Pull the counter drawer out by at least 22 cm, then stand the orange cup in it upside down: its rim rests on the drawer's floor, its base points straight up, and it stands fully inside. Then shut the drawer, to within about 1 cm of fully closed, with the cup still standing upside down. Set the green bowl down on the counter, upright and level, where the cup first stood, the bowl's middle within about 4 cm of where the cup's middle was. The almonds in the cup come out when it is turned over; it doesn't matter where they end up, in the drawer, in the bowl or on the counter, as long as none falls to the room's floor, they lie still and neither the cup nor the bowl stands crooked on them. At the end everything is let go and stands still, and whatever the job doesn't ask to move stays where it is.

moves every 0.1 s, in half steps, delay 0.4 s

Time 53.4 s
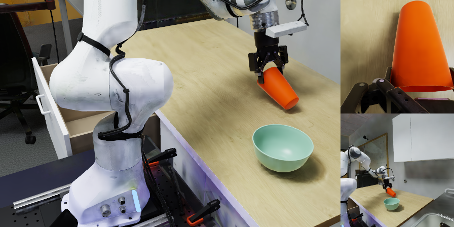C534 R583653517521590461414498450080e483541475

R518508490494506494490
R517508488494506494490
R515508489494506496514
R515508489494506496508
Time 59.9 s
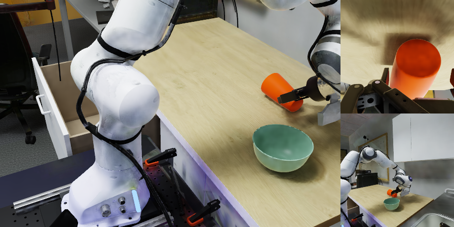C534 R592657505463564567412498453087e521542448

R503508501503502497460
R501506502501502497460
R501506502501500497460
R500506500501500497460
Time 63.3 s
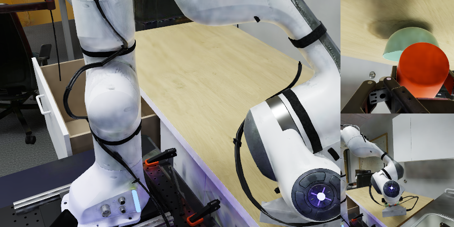C534 R566636405519553583402501522066e485520406

R496494487
R499492490
R502492493
R501492497
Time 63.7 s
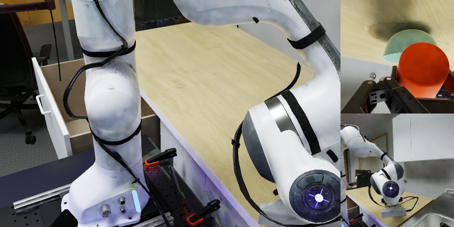C534 R565637404518554582402500521066e485520406

R501492502
R499494504
R499496504
hold
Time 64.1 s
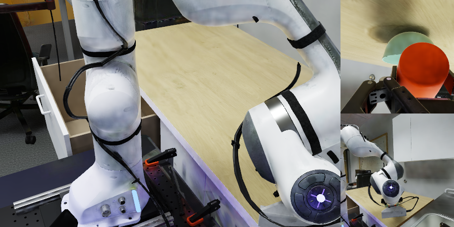C534 R565637402518555582402501521066e485520406

hold
hold
hold
hold
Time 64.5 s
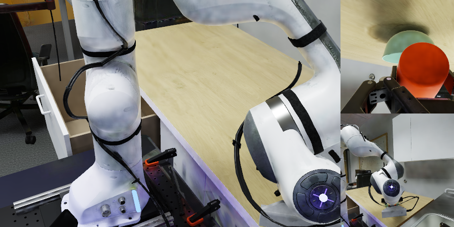C534 R565636403517554582402500521066e484520406

R501496504488500502490
R503494508478500505490
R507486515460500507490
R509474527447502507490
R508466537442502504490
R506460542441504500490
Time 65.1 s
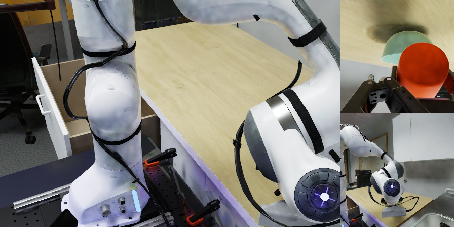C534 R564637402515558580402498520066e481520406

R501462542442504498490
R497470537443504500490
R496476533444504502490
R497480530444504502490
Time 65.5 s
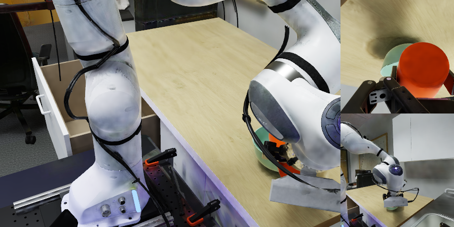C534 R566634405507579561402495518066e469519407

R499478530442504502490
R502476531440504503490
R504464539434502505490
R506450544430502506490
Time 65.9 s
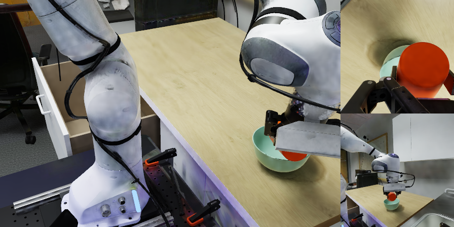C534 R567629410503593536402496518066e457519410

R504432568427500509490
R502418588425498510490
R492430623433492507490
R484448655443486506490
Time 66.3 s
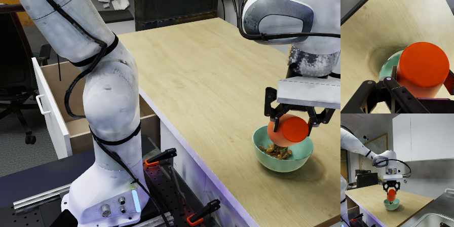C534 R567624417499600503402498520066e454519415

R474474675453482505490
R468492683461480504490
R464502685466478505490
R463506687468478506490
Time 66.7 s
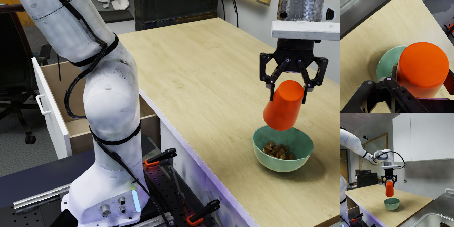C534 R565612433497594467401502517066e456519421

R454510686468476506490
R446512686471476507490
R426518678473476507490
R410524673473476507490
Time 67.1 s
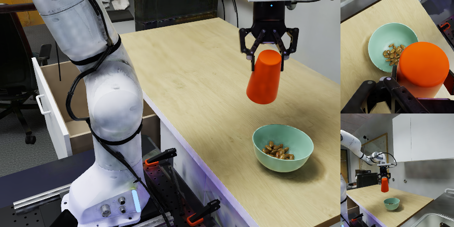C534 R558608460502586449400505505066e463518426

R387530655477476508490
R370536642479476507490
R352540618483478506490
R339542599485478505490
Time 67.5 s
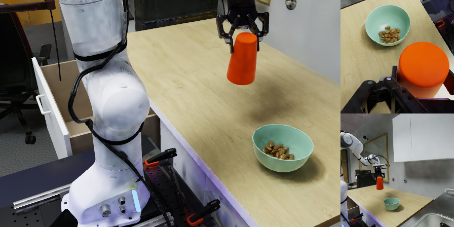C534 R547608486509578438400505492066e475519434

R330546577489478506490
R320548561491480505490
R313548545494482506490
R305550535494484508490
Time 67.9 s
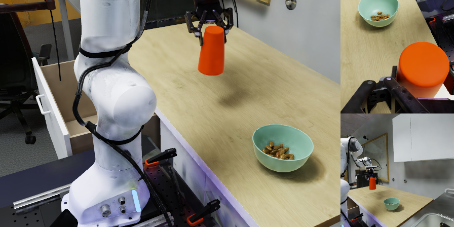C534 R525612504516572432402503480066e482522444

R301552530494484508490
R302556525494484508490
R306572526494486508490
R311586527492488509490
